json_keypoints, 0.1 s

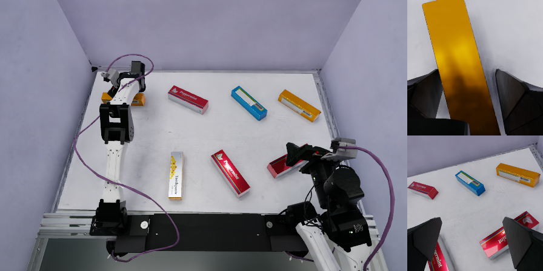R 179 -294 288, 99 1 -11, -2 -97 -26, 87. L 579 407 23, 26 78 -57, 95 -31 0, 63. Camera -160 6 960, 49 1 -87, 0 -100 -1
{"right": {"points": [59.5, -295.3, 300.8, 179.8, -242.4, 301.9, 177.8, -346.0, 274.2]}, "left": {"points": [548.5, 313.0, 91.5, 618.8, 393.7, 23.1, 539.8, 419.9, 23.4]}}

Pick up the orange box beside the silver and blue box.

{"right": {"points": [59.5, -295.3, 300.9, 179.8, -242.8, 302.0, 177.8, -345.6, 274.5]}, "left": {"points": [548.2, 312.2, 92.8, 612.8, 393.5, 23.1, 545.8, 416.0, 23.0]}}
